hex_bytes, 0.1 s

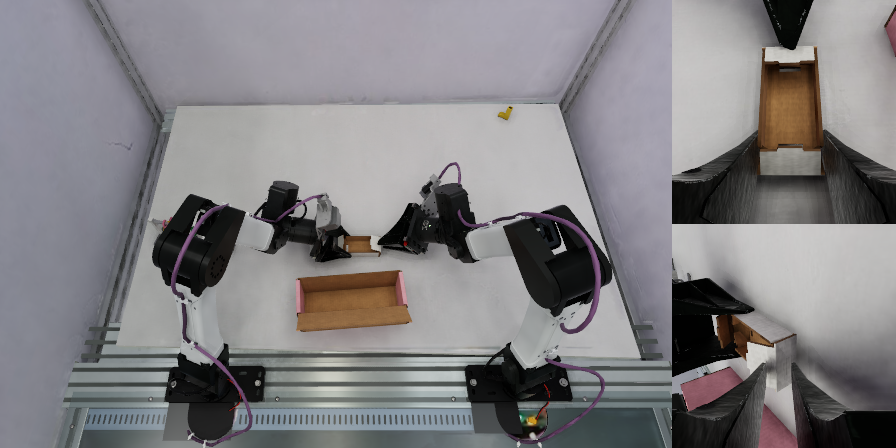R 81 918 480, -74 54 39, 58 81 -2, 18. L -9 928 476, 95 30 -2, -3 0 -100, 45. Camera 946, -3 87 50, 100 4 0

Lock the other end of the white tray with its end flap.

7F77ED80E7C07F87DFC76800800800800800800995
